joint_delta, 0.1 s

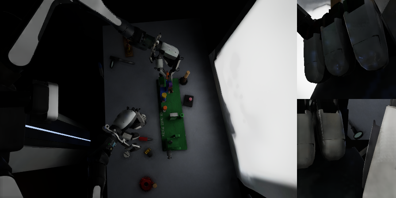R joints -43 -74 33 43 39 -167, 327 -23 86, 25 0 -97, -42 -90 -11, 41, tips 33 105 70, 35 38 76, 22 72 5, 35 72 -11, 50 70 -24. L joints 57 -65 88 -4 -42 0, 493 222 90, -3 -99 -15, 100 -3 -2, 10, tips 38 -89 69, 36 -52 70, 19 -71 12, 34 -70 -2, 41 -78 -26. Camera 358 -130 866, 3 29 -96, 99 -11 0

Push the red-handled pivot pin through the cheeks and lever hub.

R397516528319494502497t500500500i500500500 L500500500500500500490t500500500i500500500
